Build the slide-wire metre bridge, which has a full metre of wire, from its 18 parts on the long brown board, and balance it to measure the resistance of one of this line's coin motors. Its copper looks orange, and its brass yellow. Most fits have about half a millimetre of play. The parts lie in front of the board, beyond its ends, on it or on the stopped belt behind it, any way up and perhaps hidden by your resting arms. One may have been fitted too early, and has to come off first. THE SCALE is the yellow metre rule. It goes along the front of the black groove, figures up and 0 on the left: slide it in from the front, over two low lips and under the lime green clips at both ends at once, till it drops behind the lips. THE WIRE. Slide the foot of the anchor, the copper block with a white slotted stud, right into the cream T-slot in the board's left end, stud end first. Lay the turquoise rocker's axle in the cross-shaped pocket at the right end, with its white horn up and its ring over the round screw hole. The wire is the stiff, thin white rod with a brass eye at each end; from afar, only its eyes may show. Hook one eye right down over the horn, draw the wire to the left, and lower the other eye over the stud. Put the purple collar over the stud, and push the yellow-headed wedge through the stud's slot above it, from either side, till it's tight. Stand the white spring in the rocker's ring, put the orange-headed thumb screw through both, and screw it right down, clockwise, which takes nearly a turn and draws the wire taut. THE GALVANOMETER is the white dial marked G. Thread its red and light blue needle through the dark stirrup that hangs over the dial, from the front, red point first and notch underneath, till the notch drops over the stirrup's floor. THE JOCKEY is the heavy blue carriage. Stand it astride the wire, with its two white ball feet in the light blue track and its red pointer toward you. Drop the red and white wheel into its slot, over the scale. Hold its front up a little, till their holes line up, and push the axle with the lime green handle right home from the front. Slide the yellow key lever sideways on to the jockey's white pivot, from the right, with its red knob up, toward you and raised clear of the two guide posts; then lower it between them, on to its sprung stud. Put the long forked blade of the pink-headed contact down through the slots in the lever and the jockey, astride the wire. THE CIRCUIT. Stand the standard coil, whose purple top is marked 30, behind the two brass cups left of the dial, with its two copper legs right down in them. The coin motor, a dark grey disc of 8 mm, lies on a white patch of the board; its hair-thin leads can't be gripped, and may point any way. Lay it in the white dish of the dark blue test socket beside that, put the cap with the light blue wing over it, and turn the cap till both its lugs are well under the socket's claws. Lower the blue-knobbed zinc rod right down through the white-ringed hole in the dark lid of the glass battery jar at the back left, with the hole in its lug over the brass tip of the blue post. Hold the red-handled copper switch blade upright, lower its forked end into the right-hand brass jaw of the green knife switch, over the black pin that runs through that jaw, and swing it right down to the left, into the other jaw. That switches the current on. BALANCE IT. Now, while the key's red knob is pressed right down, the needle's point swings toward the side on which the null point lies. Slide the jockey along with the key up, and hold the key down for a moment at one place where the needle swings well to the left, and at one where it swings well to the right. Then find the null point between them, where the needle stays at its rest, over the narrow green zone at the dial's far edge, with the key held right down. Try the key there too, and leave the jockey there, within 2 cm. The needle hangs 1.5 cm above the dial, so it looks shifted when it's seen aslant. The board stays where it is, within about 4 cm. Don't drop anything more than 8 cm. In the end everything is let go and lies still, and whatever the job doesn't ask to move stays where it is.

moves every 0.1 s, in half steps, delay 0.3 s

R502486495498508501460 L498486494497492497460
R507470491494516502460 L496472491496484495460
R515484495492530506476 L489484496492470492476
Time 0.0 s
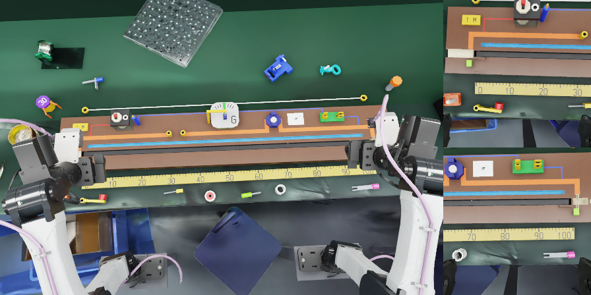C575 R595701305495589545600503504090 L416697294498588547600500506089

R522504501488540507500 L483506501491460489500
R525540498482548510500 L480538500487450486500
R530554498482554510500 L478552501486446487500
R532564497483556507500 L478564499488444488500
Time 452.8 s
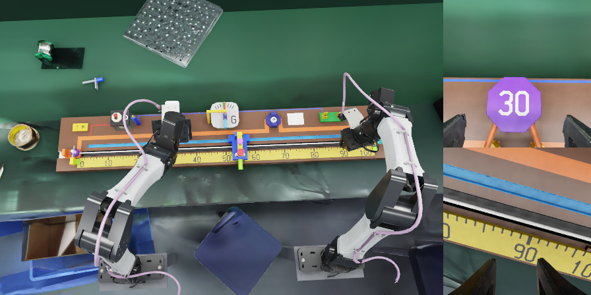C575 R604754323487599500595512528030 L462750342498571570600500504068

R565482470520480507500
R553482477519486505500
R552484475519484503500
R552484473519482505500
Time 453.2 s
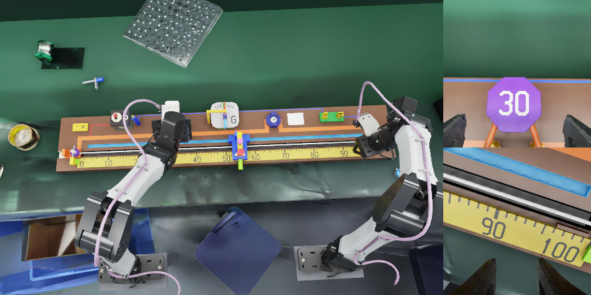C575 R616754318485599504593513534030 L462750342498571570600500504068

R561482469521482504500
R550482474519486503500
R552484475520486502500
R552486475520484502500
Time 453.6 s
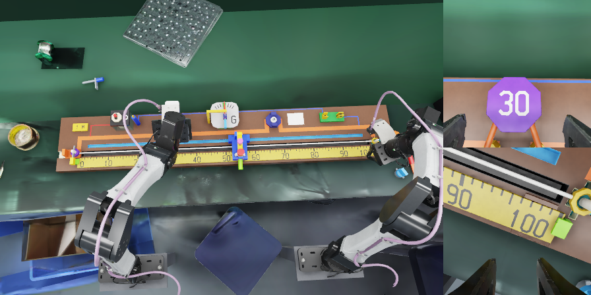C575 R627754313484598507591512539030 L462750342498571570600500504068

R564488472522482501500
R553488477518486501500
R553490481518484501500
R549494488518484501500
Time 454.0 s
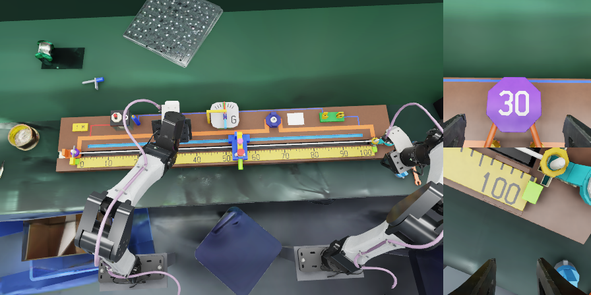C575 R637754308483598512590510543030 L462750342498571570600500504068

R545498487516486502500
R541498484514488503500
R532496488514490503500
R522500495512490503500
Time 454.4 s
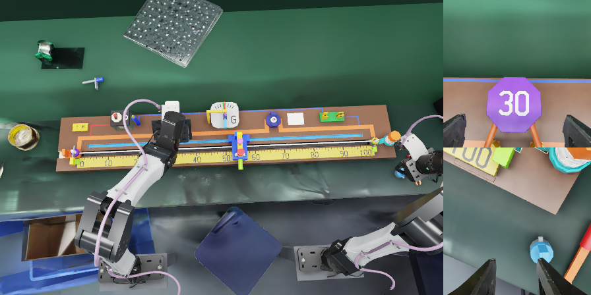C575 R647754304484597516588506548030 L462750342498571570600500504068

R514506498511492504500
R511510500511494504500
R510510502510496502500
R512506502512496502500
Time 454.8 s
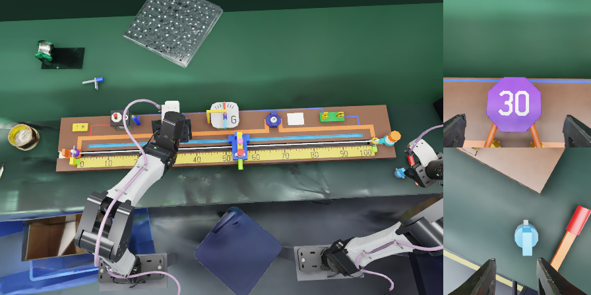C575 R653754301485597518586504551030 L462750342498571570600500504068

R512508502512498502500
R509510501511498504500
R504508500509498505500
R498504501509498505500
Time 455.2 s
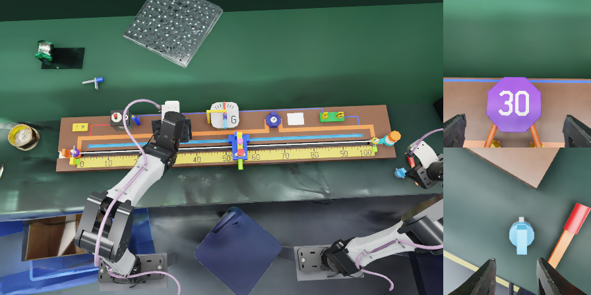C575 R655756301485597519585503553030 L462750342498571570600500504068

R497500503508498503500
R497498503508500503500
R496498502508500503500
R494498502509500505500
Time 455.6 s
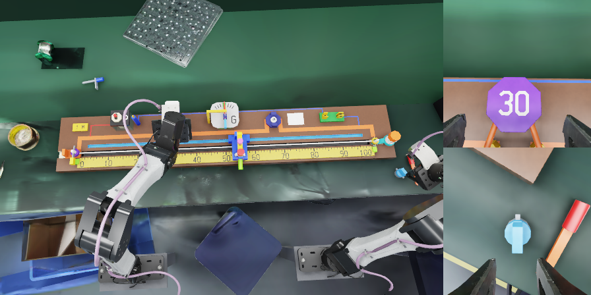C575 R656758301485597519585503553030 L462750342498571570600500504068

R494498501506500504500
R495498498
R495498498
R497496499
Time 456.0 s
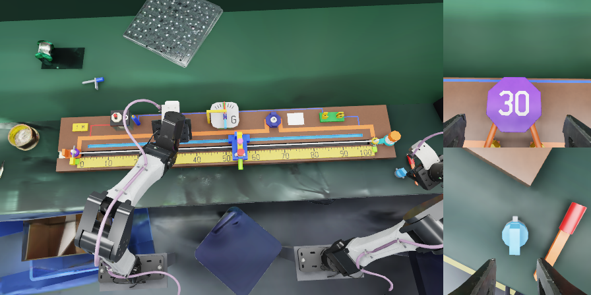C575 R656758301484596521584502553030 L462750342498571570600500504068

R500496500
R502494499
R502494499
R500514504
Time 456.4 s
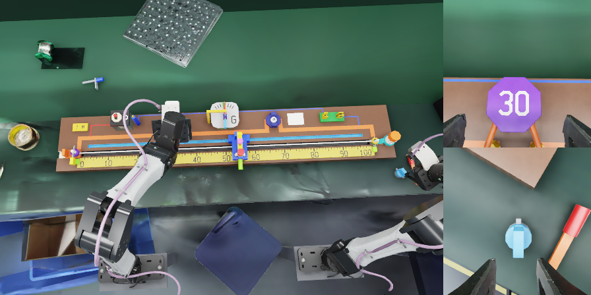C575 R656758301482596522584503554030 L462750342498571570600500504068

R497532508503502497500
R495548513
R495556518
R504538520
R502528519
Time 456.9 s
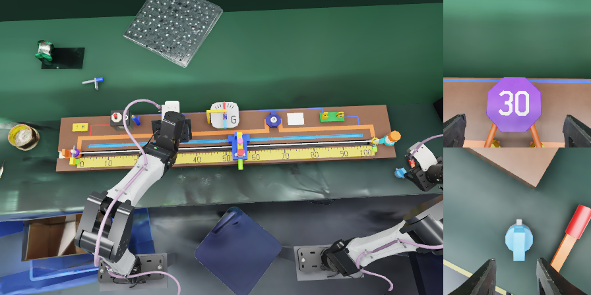C575 R655761301483596522584503553030 L462750342498571570600500504068

R499522513
R495520509
R492520506496500506500
R489520505496500506500
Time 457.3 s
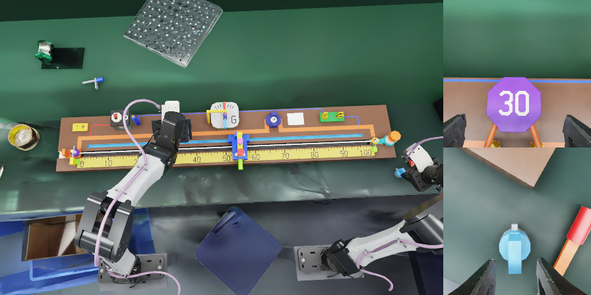C575 R656764302485596525585499553030 L462750342498571570600500504068

R491516504
R495506504
hold
hold
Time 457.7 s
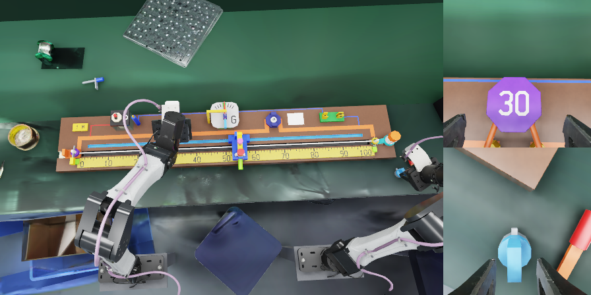C575 R655766302484596524585501553030 L462750342498571570600500504068

hold
R503498501500500500470
R503498501500500500470
R503498501500500500489
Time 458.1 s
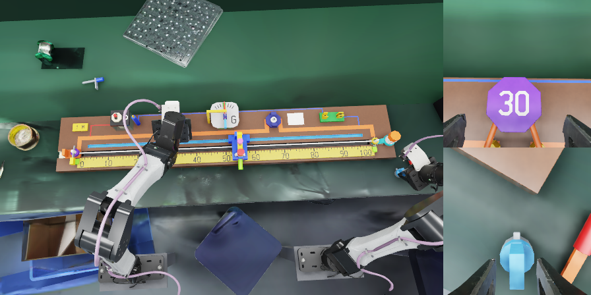C575 R655767303484596524585502553030 L462750342498571570600500504068

R503498501500500500492
R503498501500500500492
R500498500500500500492
R499468498
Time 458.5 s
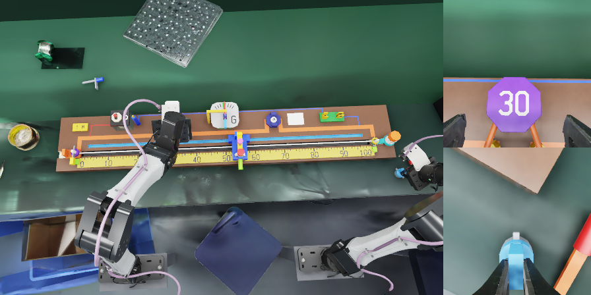C575 R655767303484596524585502553009 L462750342498571570600500504068

R499438498
R499442498
R497454497
R492470492
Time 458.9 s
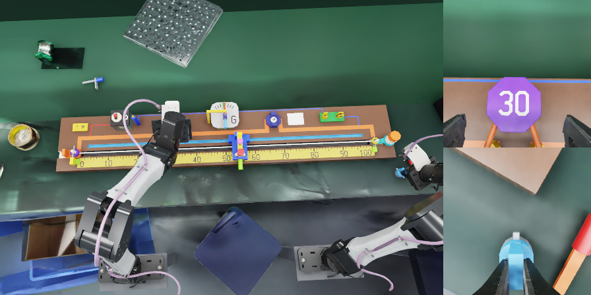C575 R655766303483596523585502553009 L462750342498571570600500504068

R493474494
R497472499
R500472500504500494492
R500476500504500494492
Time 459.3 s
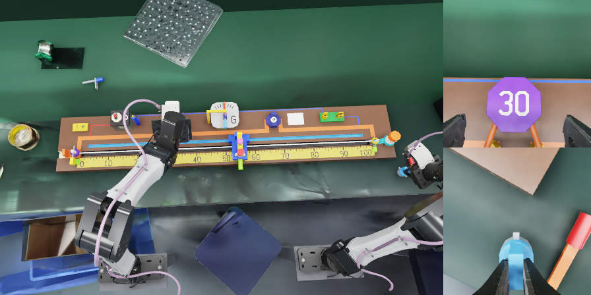C575 R655763303482596522585504553009 L462750342498571570600500504068

R499486498
hold
R496510495
R497510497
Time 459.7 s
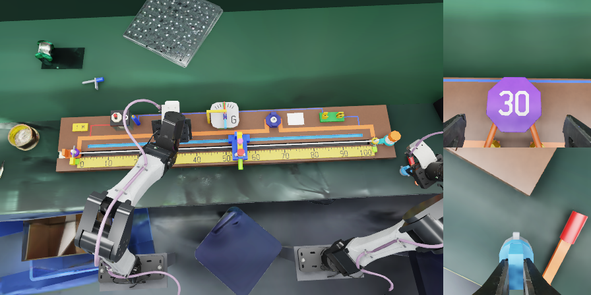C575 R655759303484596524585501553009 L462750342498571570600500504068

R500506500
R500506500
R500506500
R500504500
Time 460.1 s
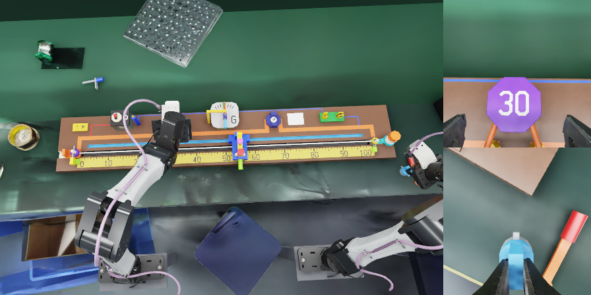C575 R655758303484596524585501553009 L462750342498571570600500504068

R503502501
R503502503
R503502501
R477478508500490500492
R450454515501482502492
R426444525502474504492
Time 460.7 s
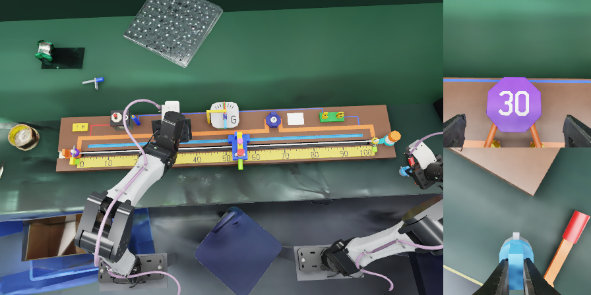C575 R655759303484596524585501553009 L462750342498571570600500504068

R418438531505468502492
R420444532505468502492
R421456534505470502492
R422466536506470504492
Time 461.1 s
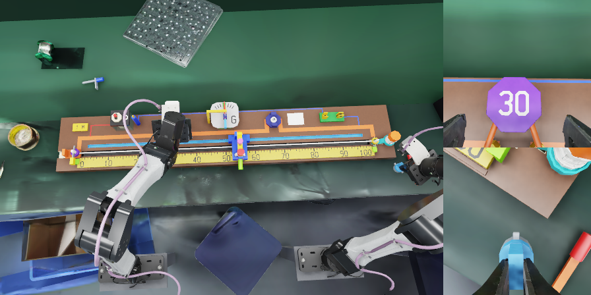C575 R647756306481596522580502560009 L462750342498571570600500504068

R424468537506472504492
R423470538506472504492
R420472537506474504492
R419472539508474503492
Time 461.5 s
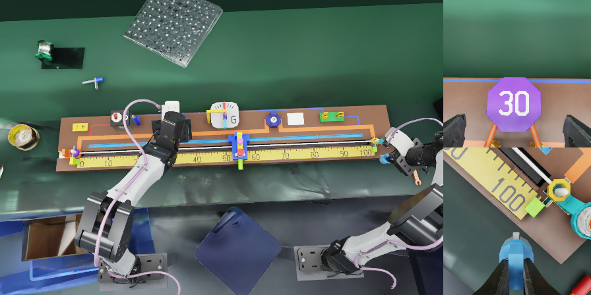C575 R634752312477595519570502572009 L462750342498571570600500504068

R419472539508476503492
R420474541508476503492
R422476540508478503492
R423476544509478505492
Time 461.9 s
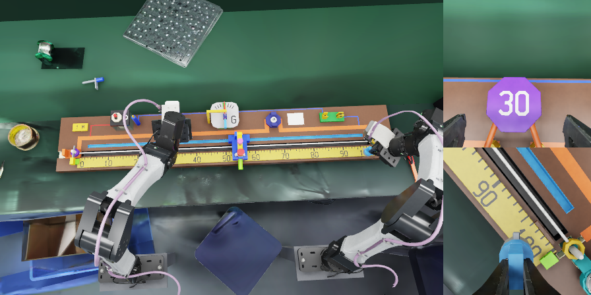C575 R621751318473595516558503582009 L462750342498571570600500504068

R423480544507478506492
R423482544507478506492
R420490541503478507492
R417500536499478507492
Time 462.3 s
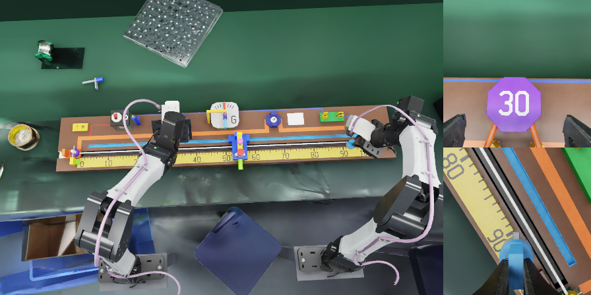C575 R609750323470595513547502588009 L462750342498571570600500504068

R417504536497478508492
R417504536497478508492
R417502536497478508492
R421502534497478508492
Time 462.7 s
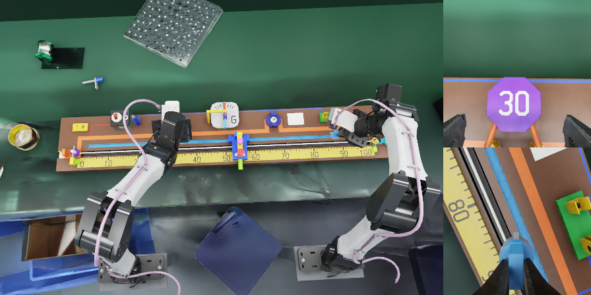C575 R594747331468594513532498595009 L462750342498571570600500504068

R418504533497478508492
R418504533497478508492
R420504532494478507492
R420508532494478507492
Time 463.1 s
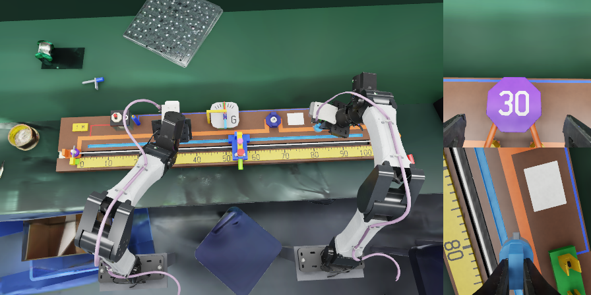C575 R581747338465593509519498598009 L462750342498571570600500504068

R426510530494480507492
R433512522494482507492
R451512512493486505492
R464516507493488505492
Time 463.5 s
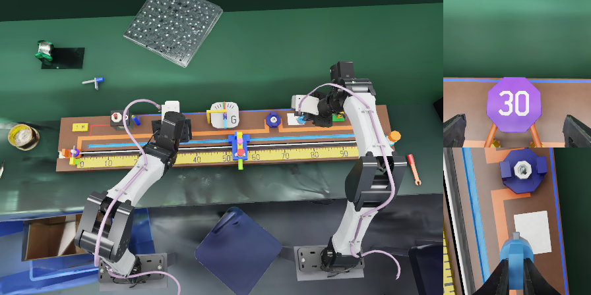C575 R568748345462593505507497600009 L462750342498571570600500504068

R472520506493490505492
R476524506495492504492
R476524506495494504492
R478520505495494504492
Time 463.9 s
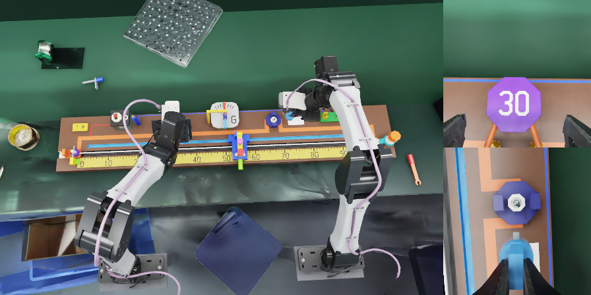C575 R559749348461592502501498600009 L462750342498571570600500504068

R483514507497496503492
R489516505
R491520499
R489524500
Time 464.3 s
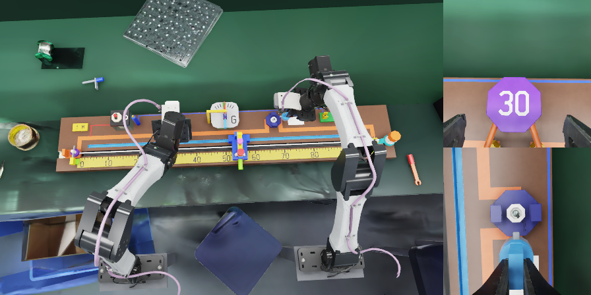C575 R556752349461592500498499600009 L462750342498571570600500504068

R489526500
R490526498
R494524496
R497522497495500504492
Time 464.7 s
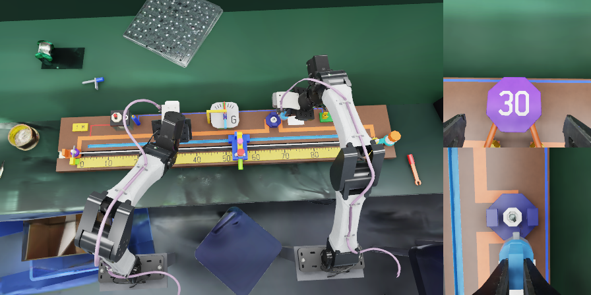C575 R555752349461592500497498600009 L462750342498571570600500504068

R497520497495500504492
R497518497
R497516497
R498516496
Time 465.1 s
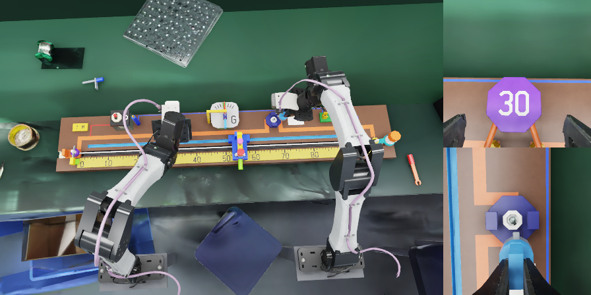C575 R555753349461592500497498600009 L462750342498571570600500504068

R499512498
R502508499
R503502501
hold
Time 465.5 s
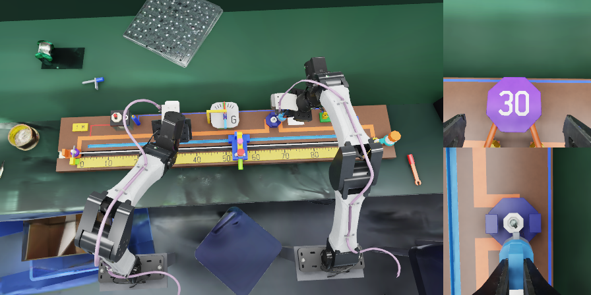C575 R554755349459591499497499600009 L462750342498571570600500504068

hold
R493498499
R484496498
R476496500
R469496498
R473496498
R482498499
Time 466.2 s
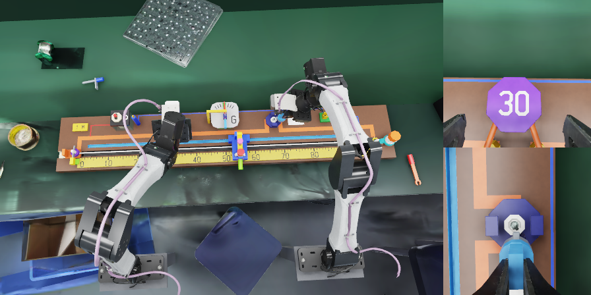C575 R554756349459591499497500600009 L462750342498571570600500504068

R492502501
R494506502
R496508502
R494506501
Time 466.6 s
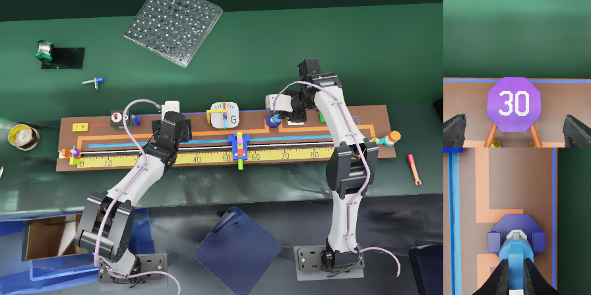C575 R550756349459591498496500600009 L462750342498571570600500504068

R492504501
R489504500
R487502501
R485504500498500496492
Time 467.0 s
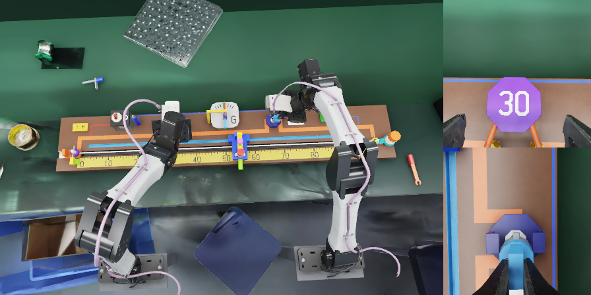C575 R550756349459591498497500600009 L462750342498571570600500504068

R487504501499500494492
R487504501501500487492
R490506502501500478492
R494504502501500471492
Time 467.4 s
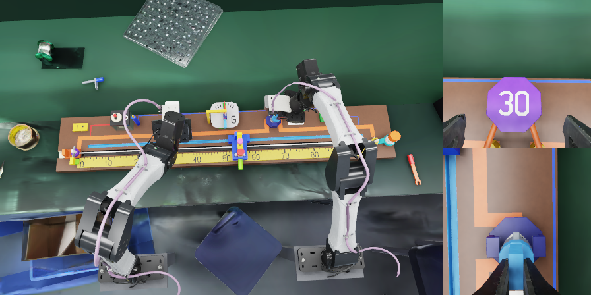C575 R549757348459591498497501600009 L462750342498571570600500504068

R499504503502502469492
R501504502502502473492
R503502501502502480492
R503502503501502487492
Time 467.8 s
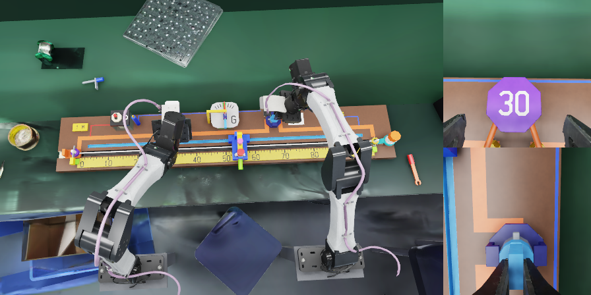C575 R547757348466594498496501600009 L462750342498571570600500504068

R505502502502500488492
R505502502501500491492
R505502502501500491492
R505502502501500493492
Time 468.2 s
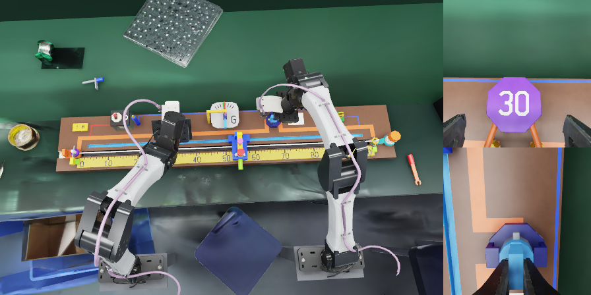C575 R547757348472596498497501600009 L462750342498571570600500504068

R505502502
R505502502
R503502501
hold
